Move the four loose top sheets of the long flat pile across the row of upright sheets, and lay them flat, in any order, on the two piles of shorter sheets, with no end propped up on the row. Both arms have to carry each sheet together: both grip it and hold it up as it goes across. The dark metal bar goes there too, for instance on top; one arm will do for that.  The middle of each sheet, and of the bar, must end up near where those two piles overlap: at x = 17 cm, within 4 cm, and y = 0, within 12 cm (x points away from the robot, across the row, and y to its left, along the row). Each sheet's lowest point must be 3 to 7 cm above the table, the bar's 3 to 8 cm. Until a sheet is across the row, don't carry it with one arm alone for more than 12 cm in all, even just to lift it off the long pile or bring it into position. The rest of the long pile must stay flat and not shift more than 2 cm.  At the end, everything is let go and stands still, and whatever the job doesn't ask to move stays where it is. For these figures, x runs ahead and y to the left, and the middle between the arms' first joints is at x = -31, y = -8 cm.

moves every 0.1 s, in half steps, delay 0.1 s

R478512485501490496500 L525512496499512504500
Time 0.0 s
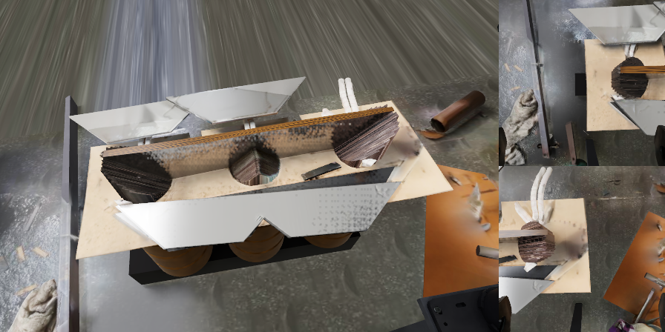C556 R586558341491592538598502519098 L411561306499587549599494511098

R456526469501480494500 L552526491499522508500
R440534457503470490500 L570536488498532512500
R438526453510468489500 L573530486504536515500
R449520462514472490500 L558522488508532515500
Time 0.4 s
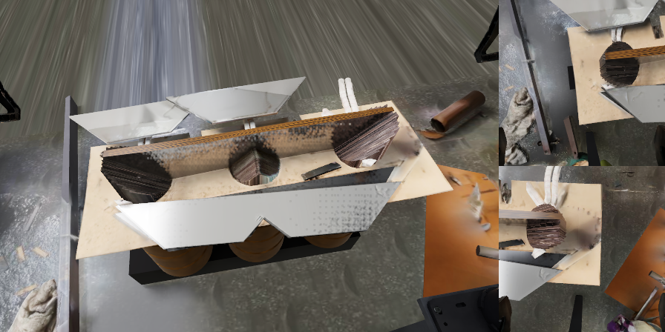C556 R578565336488594533595502530098 L420568305505589545600495499098

R450526466514472488500 L556528490508532517500
R450532468512472488500 L558532492508532517500
R454530471512474490500 L553532496506530515500
R458530472512474490500 L549534495508530515500
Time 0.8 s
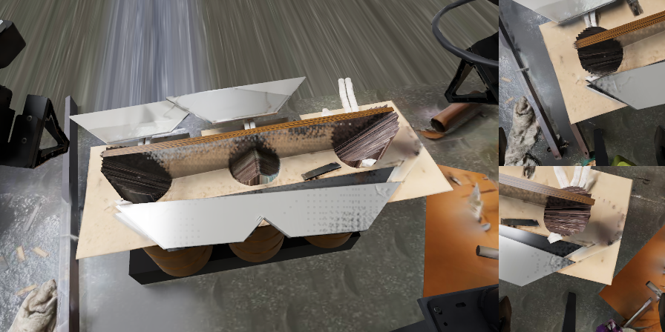C556 R567572327487594532588496547098 L432574302508590543598501480098

R458534472514474490500 L549538495508532515500
R459532474511476492500 L547534495508530515500
R459536474511476492500 L547536497508532515500
R457538476513476492500 L547540499508534515500
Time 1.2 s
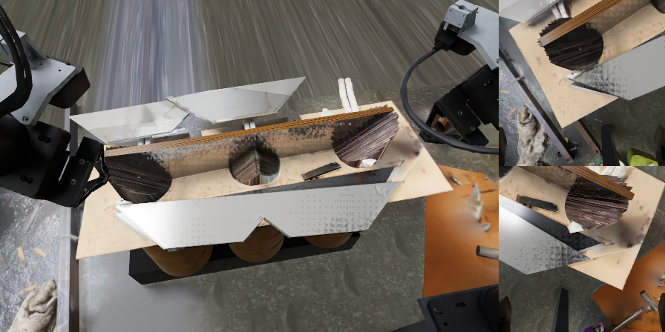C556 R559580320487594531578491562098 L441582301510591541593506463098

R463534478513480494500 L541538498508530513500
R462536480513478494500 L543538498508532513500
R460538482513476494500 L545540498510534514500
R464534485511478496500 L538534500510530512500
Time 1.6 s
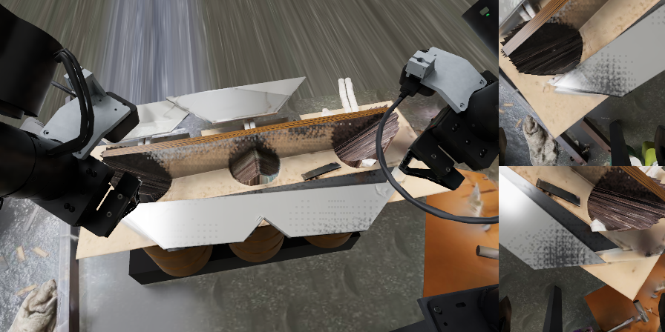C556 R552589313487595530566485574098 L449591299512592538584511447098

R464538485511476496500 L538540502508534511500
R462542484513472496500 L542544504510538514500
R468534487511476496500 L536534503508532511500
R466538487511470494500 L538542504506536511500
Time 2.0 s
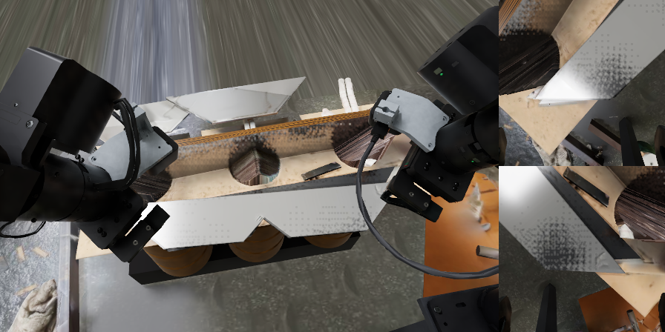C556 R547598307487595528553482583098 L456600298513593535572515432098

R461542490513466494500 L539548508506540513500
R460558486512458490500 L542564504504548517500
R459562488510456487500 L542566506503552519500
R462554496512454490500 L539558512506552517500
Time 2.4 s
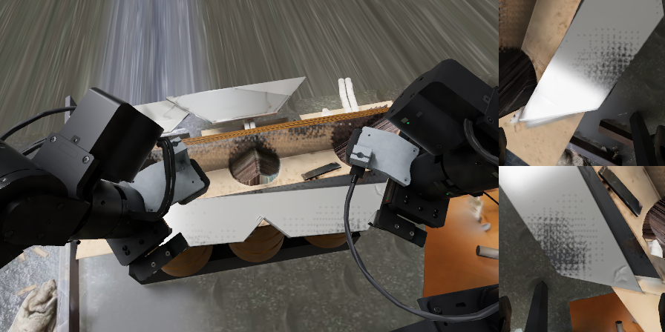C556 R542607303487595527536479591098 L462609297514594531555519419098

R462552500512452490500 L536554515506554515500
R467546505512450490500 L530550519506556515500
R469544508510448489500 L527546520504556515500
R474538514507454491500 L521542521500550514500
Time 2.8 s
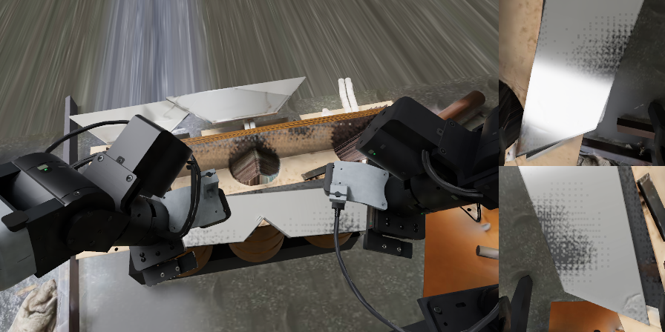C556 R538617301488596527514475596098 L467618298512595527532522408098

R480534515503462490500 L517536521498542512500
R484528516501470492500 L514530516497534510500
R488520512499478494500 L512520512495526505500
R491514509497486495500 L508516511494516501500
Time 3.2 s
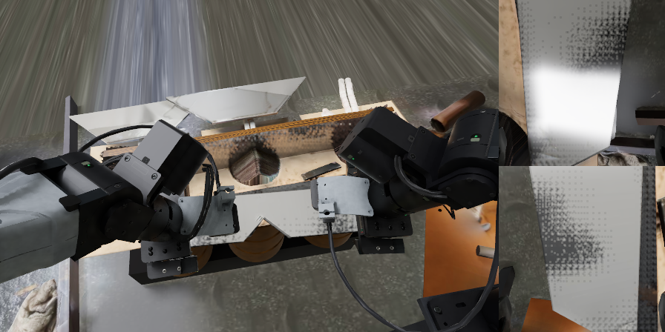C556 R536623302491596527495473596098 L469625301509597524512523403098

R491512507495492495500 L508512511494510499500
R491512509495496495500 L510510514492506499500
R490508513494498497500 L512506514492504499500
R486500514496500499500 L514502516494504497500
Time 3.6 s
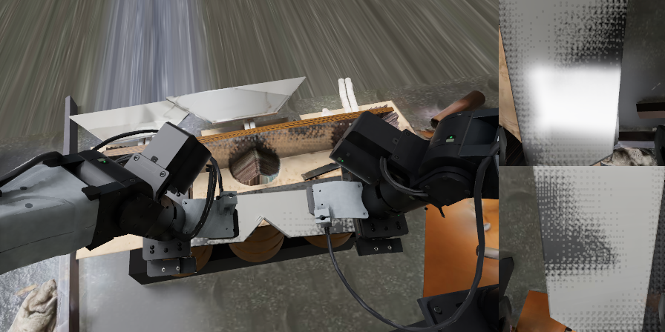C556 R537628303495597524490476597098 L468628302506598520507519402098

R482496515498500502500 L514500516494502497500
R482492512 L512498512497502495500
R484490510 L513494510497502495500
R487488508 L511492508499502494500
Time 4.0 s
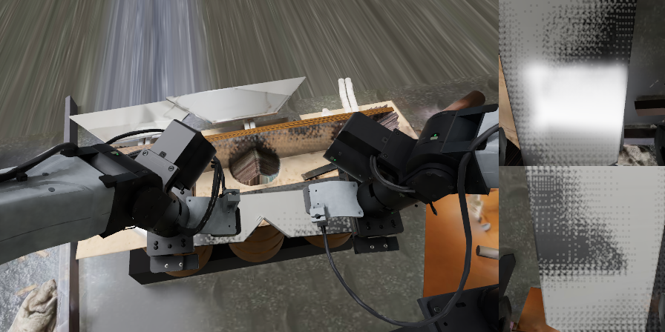C556 R537629304498597522490477597098 L468630303504598517507517402098

R487486508 L511490508499502494500
R487488508 L511492508499502494500
R487488508 L511492506499504494500
R489490504 L509492505
R494494501 L508496501
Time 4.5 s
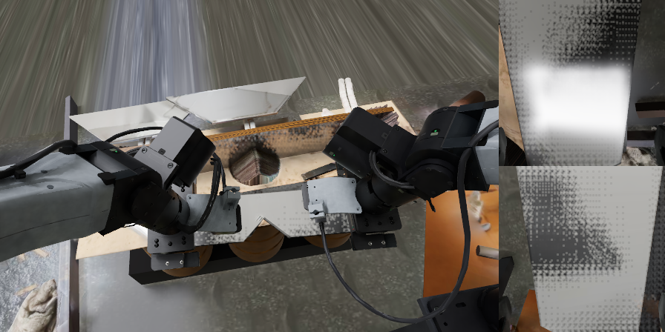C556 R536628305496597523491477597098 L469629304506598518507517402098

L504498499
hold
R503502496
R502502498
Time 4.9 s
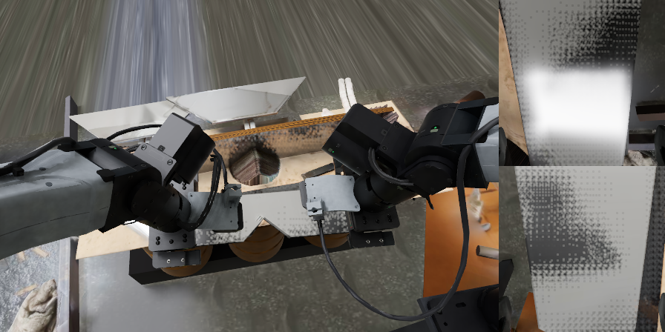C556 R535627305495597523490477597098 L470629304508598518506517402098

R504502499
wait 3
R500508502498502498500 L499510504497498504500
R499518504497502495500 L499518510495498505500
R499522506495504493500 L498522514493498505500
R499520510495504493500 L496520516493498505500
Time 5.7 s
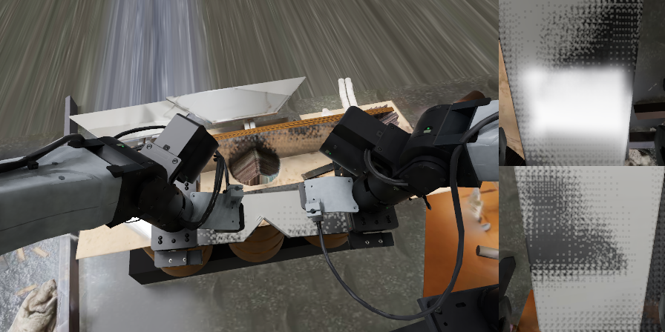C556 R535630305498598521490479597098 L470631305506599515506514401098

R494514513497504493500 L496514516495498503500
R494514513497502495500 L498514514495498503500
R496512512497502495500 L498512512
R498512512 L498512512497498504500
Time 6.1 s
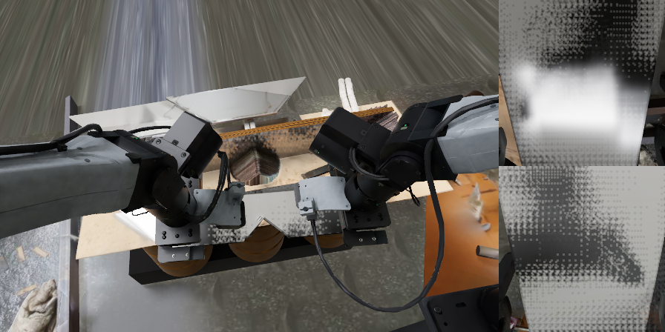C556 R535632306502598518491482598098 L470634307503599511506511401098

R496510512499500496500 L498510514
R496510512 L498508514498500502500
R494510511498500498500 L496508514
R497508510 L496508512500500502500
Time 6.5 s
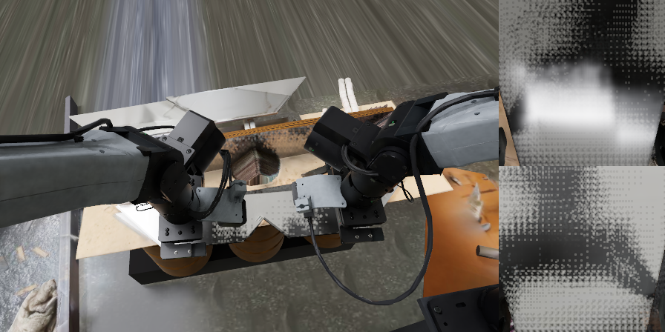C556 R535634308504599516491484598098 L470636308502600509507509401098

R497508508498500498500 L499508508498500502500
R495508505 L499508508
R495508503498500498500 L499508508500498502500
R498510502 L499510508500498502500
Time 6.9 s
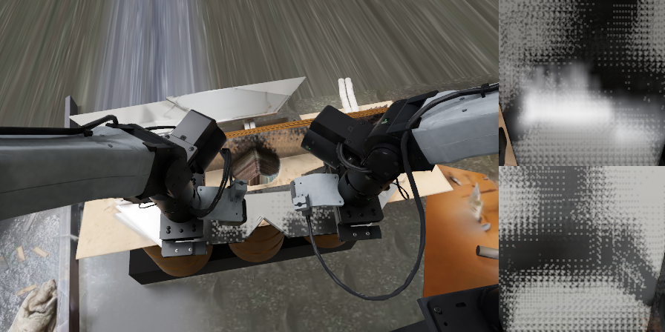C556 R535636309506599515491485599098 L470637308501600507506507400098

R498508502498500498500 L499510508
R498510502 L497512506497498504500
R498508502 L497510506
R498506500498500498500 L497508506
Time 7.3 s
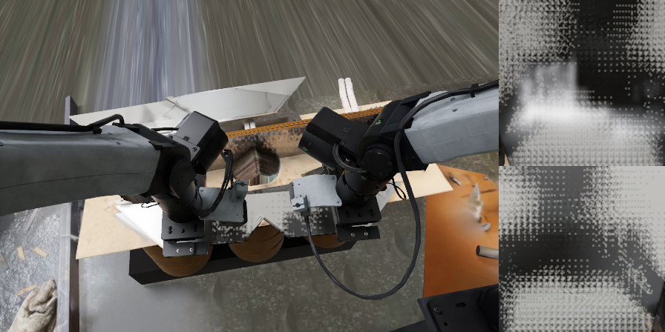C556 R535637309507599514491486599098 L470639308500600505506505400098

R498504502 L497504508
R498504502 L497504508
R502504498 L497504506
R502504498 L497504506
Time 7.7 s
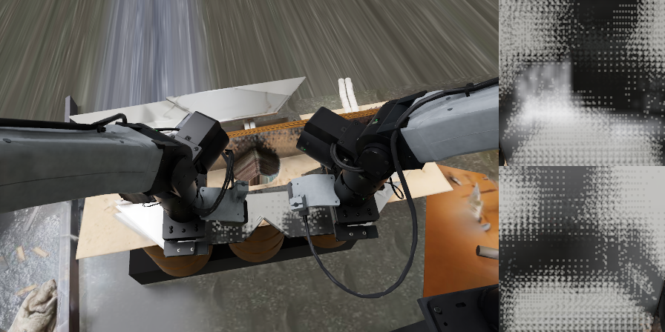C556 R534637309507599514491487599098 L470639309500600505506505400098

R502504498 L497502506
R502504498 L497504506
R502504498 L497504506
R502504498 L497504506
R502504498 L497504506
R502504498 L497504506
R502504498 L497496506504498501500
R502504498 L497488504506498499500
R502504498 L497492504
R502504498 L497494504
R502504498 L497494504
R502504498 L497494504
R502504498 L496496501
R502504498 L496496501
R502504498 L496496501
R502504498 L496496501
R502504498 L496498501
R502504498 L496498501
R502504498
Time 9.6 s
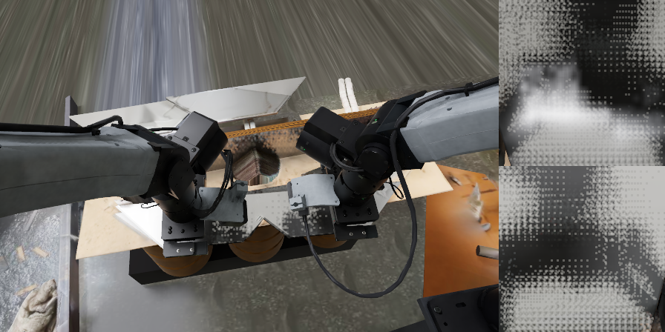C556 R534637309507599514491487599098 L470638309501600506506506400098

R502504498
R502504498500500500460 L498500502498498502460
R503504496500500500460 L498500502498498502460
R505504495498500500460 L500500502500500502460
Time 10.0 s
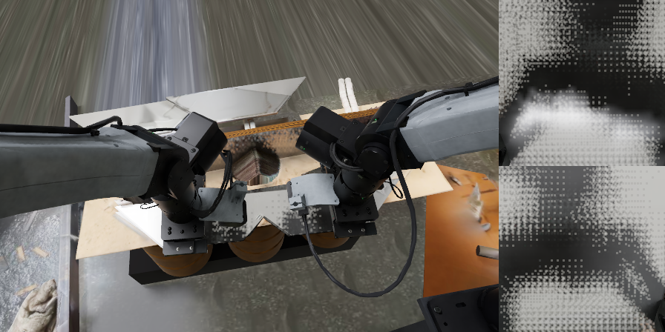C556 R534637310507599515491486599091 L470638308501600506507506400092

R505504495498500500460 L500500502500500500460
R503504494498500500460 L500500502500500502460
R505494491 L500492498
R506484485 L501484494
R507478483 L503478492
R507474479 L503472490
R509474481 L503472490
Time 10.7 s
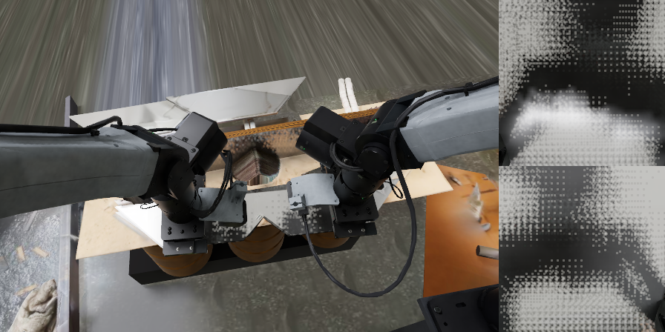C556 R534637310507599515491486599091 L470638308501600506507506400092

R509474483 L503474494
R510476487 L504478499
R512476488 L504478501
R512476488 L504478501
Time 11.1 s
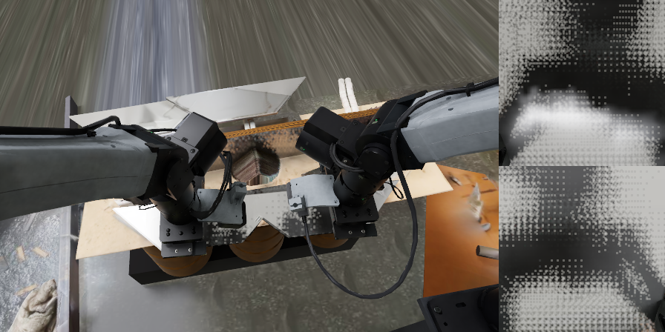C556 R534637309507599514490487599091 L469638307500600505507505400092

R512476490 L504478501
R511480492 L504482503
R509486495 L503488507
R507494497 L501496506
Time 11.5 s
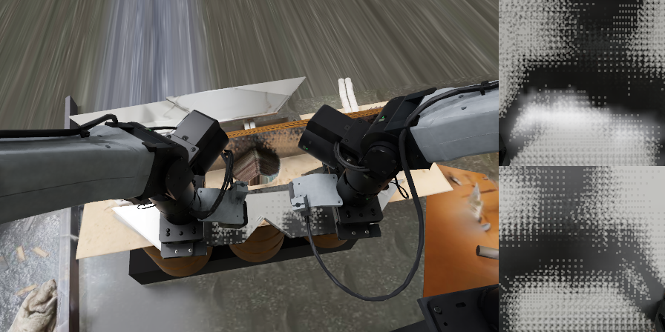C556 R534634308507599514491487599091 L470635306500600505507505400092

R504498499 L499498506
L499500506
L499500506
L499500506
L499500506
L499500506
L499500504
L499500504
L499500504
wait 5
R501474492 L499474496
R504450486 L499450490
R497414508500496498490 L494412501500494500490
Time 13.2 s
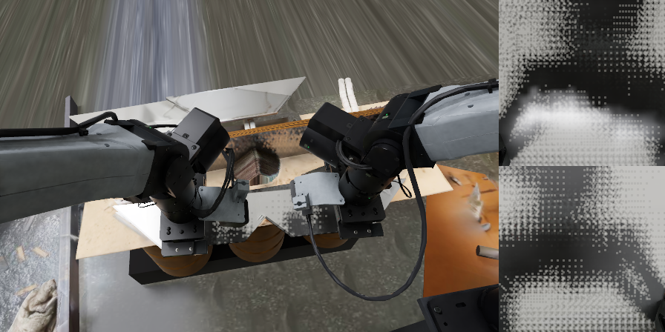C556 R535632308507599514491486599091 L471634307501600506506506400092

R487392530500490500490 L486388512500488500490
R476392565498486500490 L477388533498484502490
R471402589500482502490 L475396549498482500490
R466434592498482502490 L470428554496482499490
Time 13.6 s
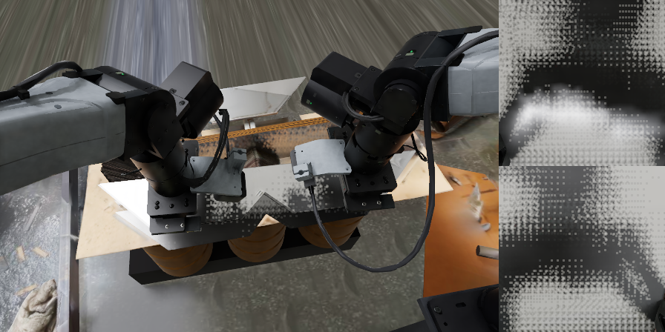C556 R534614314508598516489485598091 L469616311500600508509508401092

R467466584494484501490 L472458554494486499490
R471486577490488499490 L478482555490490499490
R481500550490492499490 L487496536490492499490
R480504552492494499490 L485500544492494499490
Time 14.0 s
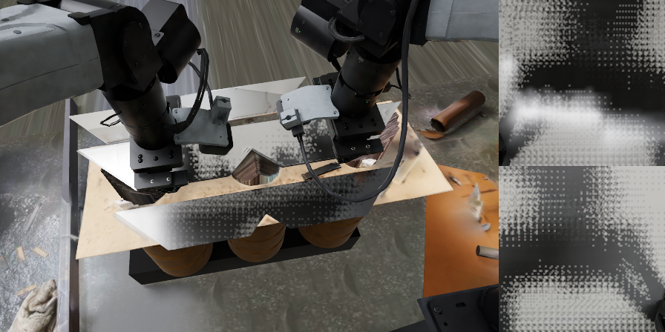C556 R528604328506598518483483597091 L464606321499600509515509402092

R479508560492494499490 L482502554492496497490
R472506581494494499490 L477500573494496497490
R476512565496494499490 L483506558494496497490
R479514562494496499490 L483508558495496495490
